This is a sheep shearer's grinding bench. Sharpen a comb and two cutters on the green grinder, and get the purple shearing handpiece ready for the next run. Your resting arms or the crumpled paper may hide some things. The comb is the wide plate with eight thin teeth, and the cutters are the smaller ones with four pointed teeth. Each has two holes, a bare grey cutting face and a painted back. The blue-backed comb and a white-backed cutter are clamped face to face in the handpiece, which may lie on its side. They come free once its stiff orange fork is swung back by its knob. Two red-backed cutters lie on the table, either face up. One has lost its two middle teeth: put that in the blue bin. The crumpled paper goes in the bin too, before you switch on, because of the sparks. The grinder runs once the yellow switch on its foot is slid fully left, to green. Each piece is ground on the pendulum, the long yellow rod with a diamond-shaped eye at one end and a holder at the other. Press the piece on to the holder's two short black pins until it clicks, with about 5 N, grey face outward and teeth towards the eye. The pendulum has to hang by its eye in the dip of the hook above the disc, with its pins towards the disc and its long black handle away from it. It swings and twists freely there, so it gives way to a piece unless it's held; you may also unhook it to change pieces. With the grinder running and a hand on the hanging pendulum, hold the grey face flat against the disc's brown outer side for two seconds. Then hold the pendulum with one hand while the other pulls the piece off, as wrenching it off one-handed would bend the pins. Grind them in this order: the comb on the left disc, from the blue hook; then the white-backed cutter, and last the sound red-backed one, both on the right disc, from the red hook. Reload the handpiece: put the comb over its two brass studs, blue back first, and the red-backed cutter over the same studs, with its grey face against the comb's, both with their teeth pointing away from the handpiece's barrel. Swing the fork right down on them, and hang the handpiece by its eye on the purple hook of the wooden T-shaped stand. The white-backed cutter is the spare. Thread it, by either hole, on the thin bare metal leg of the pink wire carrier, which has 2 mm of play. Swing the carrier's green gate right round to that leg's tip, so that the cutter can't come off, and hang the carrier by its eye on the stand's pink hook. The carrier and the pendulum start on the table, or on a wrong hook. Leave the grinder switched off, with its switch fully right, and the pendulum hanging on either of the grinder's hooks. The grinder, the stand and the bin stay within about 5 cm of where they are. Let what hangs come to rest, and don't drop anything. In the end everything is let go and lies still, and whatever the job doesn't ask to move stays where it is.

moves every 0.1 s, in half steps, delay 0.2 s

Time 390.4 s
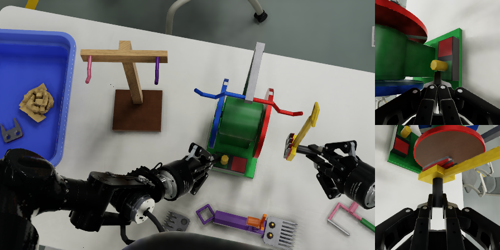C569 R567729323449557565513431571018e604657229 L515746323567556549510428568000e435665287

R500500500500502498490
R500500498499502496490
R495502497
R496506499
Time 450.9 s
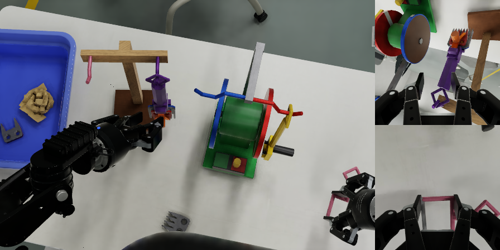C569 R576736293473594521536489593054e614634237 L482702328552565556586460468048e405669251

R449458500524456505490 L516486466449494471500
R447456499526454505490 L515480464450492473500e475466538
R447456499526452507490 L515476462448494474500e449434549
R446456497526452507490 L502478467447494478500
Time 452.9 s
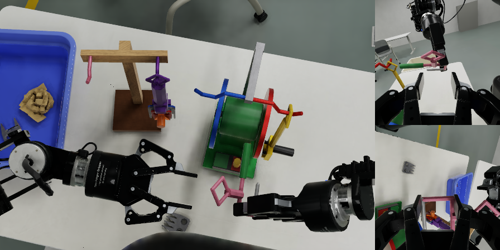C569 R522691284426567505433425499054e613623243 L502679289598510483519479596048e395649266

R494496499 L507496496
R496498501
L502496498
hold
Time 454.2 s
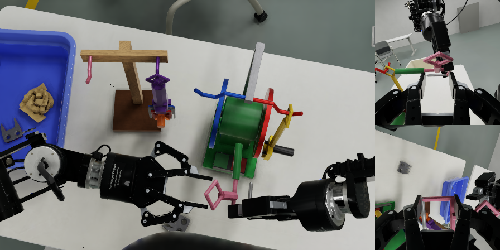C569 R519689284425566504434425494054e613623244 L508679288598508484517479596036e397651269

L522504496e508496519
L514498499500498498500
L506498501
hold
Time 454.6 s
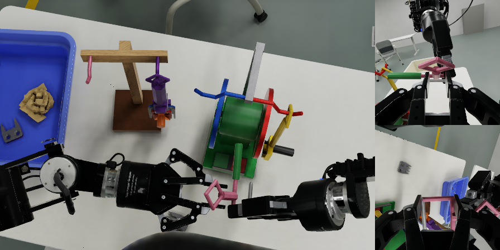C569 R520689284425566504434425494054e613623244 L513679287599507488513481597029e400653271

hold
hold
hold
L500502500500500500471
L500500500500500500471
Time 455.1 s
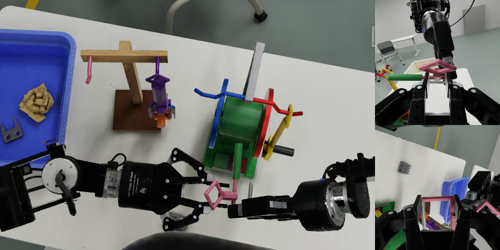C569 R520689284425566504434425494054e613623244 L514679287599506488513481597029e400653271

L500500500500500500483
L500500500500500500487
L500500500500500500487
L500500500500500500487
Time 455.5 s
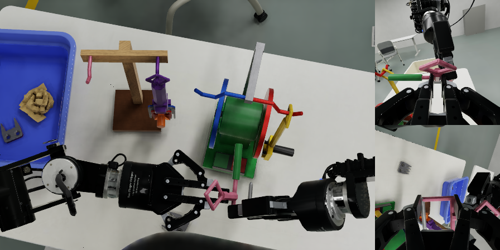C569 R520689284425566503434425494054e613623244 L514679287599506488513481597014e400653271

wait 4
R500500500500500500514
R500500500500500500509
R500500500500500500507
hold
hold
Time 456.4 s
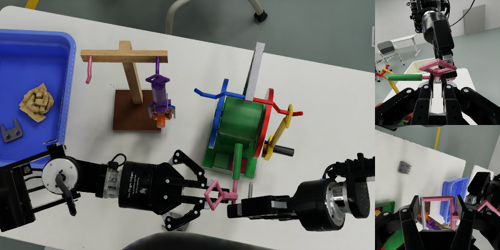C569 R520689284425566504434425494062e613623244 L514679287599506488513481597014e400653271

hold
R514486499
R530474498
R547464501498502500500
R557458501498504500500
R555472518492516500500
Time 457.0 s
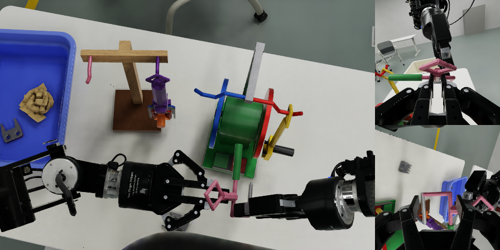C569 R523685283425566503434425494062e614620241 L514679287599506488513481597014e400653271

R544488528486526501500 Le500488512
R529510535482530502500 Le501486514
R518524541478536502500 L499498504
R509540547470542504500 L499498504
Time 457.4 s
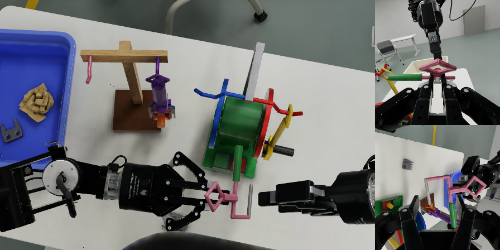C569 R532681287424564507436424508062e616616236 L514680287599506488513481597014e400652271

R504550548466548505500 L499498506
R501558545464548505500 L500496508502500500490
R495562538463548508500 L500494512
R489572525460548506500 L501492514502498502490
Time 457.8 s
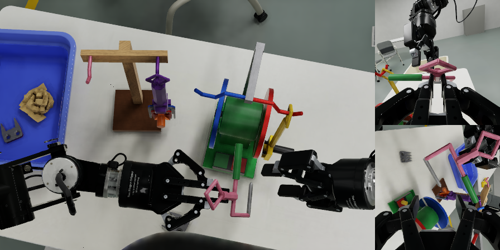C569 R535688298426564519448427543062e615619240 L514679287599506488513481597014e400652272

R482580510458544506500 L499492516
R470586492457542509500 L500490518502496500490
R460592482457542509500 L500490520504496499490
R442594467457542511500 L500490522e501482516
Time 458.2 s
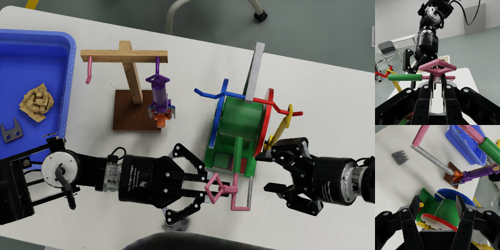C569 R533702304431567527473441577062e612626245 L514678290599506489512479597014e400651273

R432594457458544513500 L501490524504496501490e502480518
R418592445457544511500 L499488525504496501490
R411590442457544509500 L498488523504496501490
R402584440458540506500 L501488524
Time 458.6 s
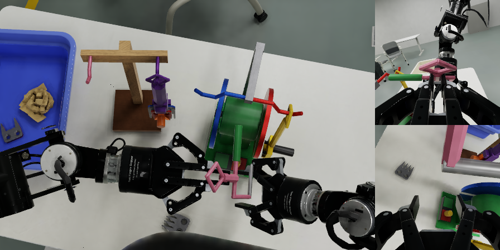C569 R523722299436570530506466594062e605640248 L514675294599506491510477597014e400649275

R402580440460538504500 L501488526502496502490
R413574452468528504500 L501490524504496501490
R425574464474520503500 L500490520
R450564484486512501500 L499492516502496500490
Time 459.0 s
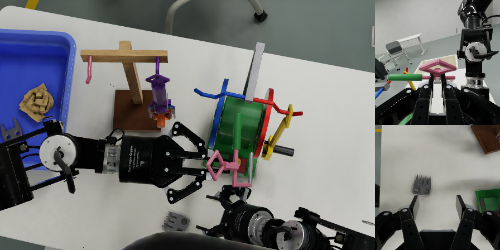C569 R507739289442577528536493593062e592657247 L514673298600507493508475597014e400647276

R462552491492506502500 L498494513
R481538496 L500498508
R487524495 L499500506
R493512495 L499500504
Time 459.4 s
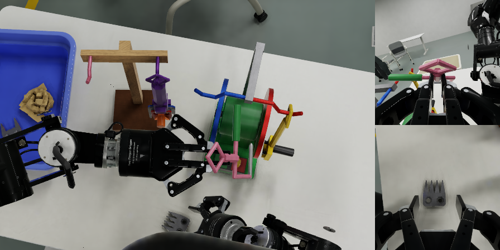C569 R498751286444579525544502590062e581666246 L514671301600507495507474596014e400647277

R495504495 Le500488508
R496502493 Le500488508
R499502494
R499502494
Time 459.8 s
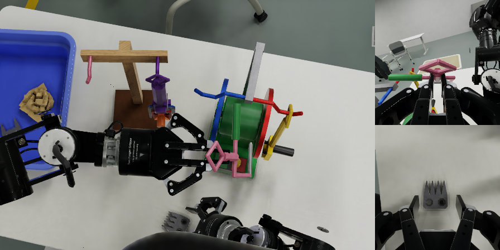C569 R497753286444579525544502590062e579667246 L514671301600507495506474596014e400646277

R499502494
R499502496
hold
hold
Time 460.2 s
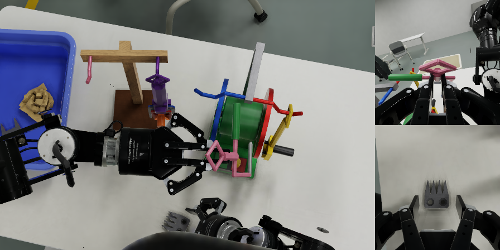C569 R497753286444579525544503590062e579667246 L514671301600507495506474596014e400645278

hold
R494512499
R489524498
R489524498
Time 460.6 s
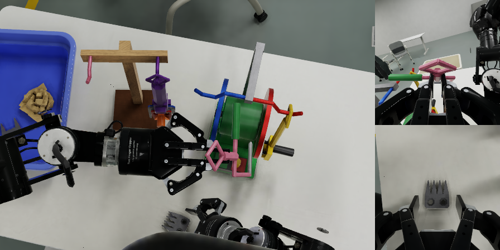C569 R497754286444579525544503590062e578667246 L514671301600507495506474596014e400645278

R492520502500500502500
R495514503
R496510501
R496504499
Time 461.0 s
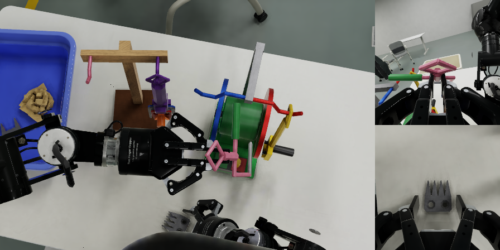C569 R495758286443579525543503590062e575669246 L514671301600507495506474596014e400645278

hold
hold
hold
hold
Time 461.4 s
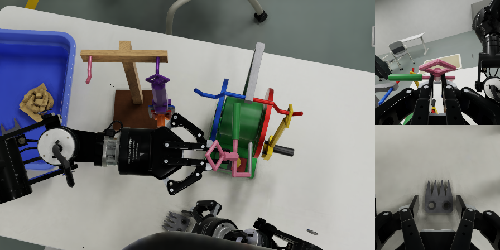C569 R495759286443579525543503590062e574669246 L514671301600507495506474596014e400645278

R500500502502500500460
R500500502502500500460
R500500500500500500460
R500500500500500500460
R500500500500500500460
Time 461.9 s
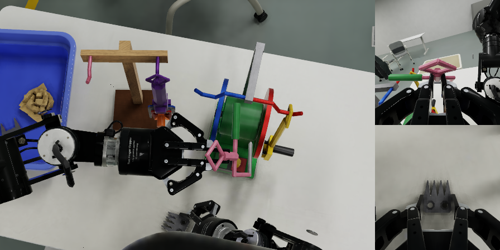C569 R495759286443578525543502590046e574669246 L514671301600507495506474596014e400645278

R500500500500500500460
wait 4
R500482500 L502500498507502503490
R500462500 L501500496511506504490
R507430507504496499490 L500502492522512506490
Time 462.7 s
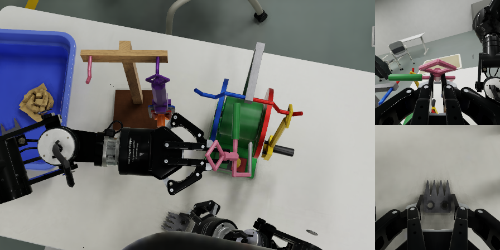C569 R495758285443579525543502590046e575669246 L514671301600507495507473596014e401645278

R516410509506492501490 L500502490530518506490
R537406511517482503490 L499502486538522509490
R555414511527470501490 L501504485545526509490
R575424505535460499490 L501502484549530511490
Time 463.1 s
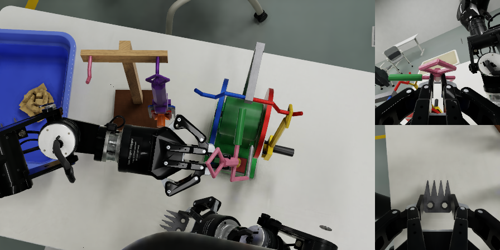C569 R496744285441577524538500592046e583664248 L514672299598513487518458589014e401643280

R583424506541454500490 L501502485553532510490e515466532
R590428500542454496490 L501500485553534510490e517462533
R589426498544454493490 L498502488553534512490
R582424494544454493490 L498502490553534510490
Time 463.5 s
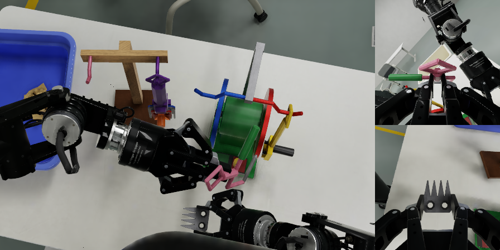C569 R508728286433570524509476597046e599649248 L514673295592528472539433563014e404639285

R578422494543454491490 L500502488551534508490
R570418494543454489490 L500502488551534508490e522460526
R568416492543456489490 L500502488549534511490e522452528
R561416490545456489490 L498500492551536510490
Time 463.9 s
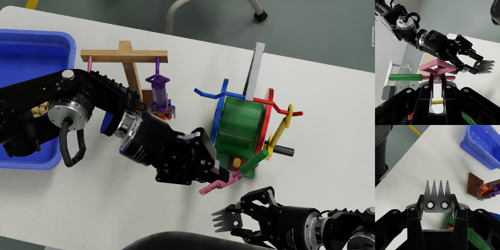C569 R522712284428566520474448581046e611632243 L513674293581546465556420523014e407634290

R558416486546458487490 L499502494551536508490
R551414488546458485490 L500502492549536509490
R545414489544460485490 L500502492549538509490e529452521
R532428496540466488490 L501500494544534507490e528446519
